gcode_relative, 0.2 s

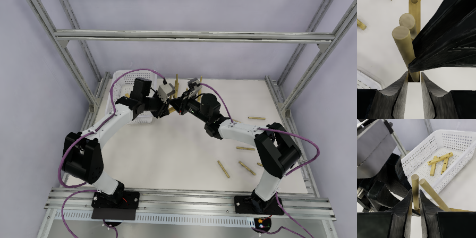R 371 78 253, 59 81 2, 75 -54 -38, 8. L 362 100 193, 46 -66 -59, -82 -57 1, 18. Camera -181 15 928, 56 3 -83, 4 -100 -1

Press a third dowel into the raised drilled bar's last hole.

T1 G91 G1 X0.0 Y0.0 Z0.0 A0.0 B0.0 C0.0 S0.0
T2 G91 G1 X0.0 Y0.0 Z0.0 A0.0 B0.0 C0.0 S0.0
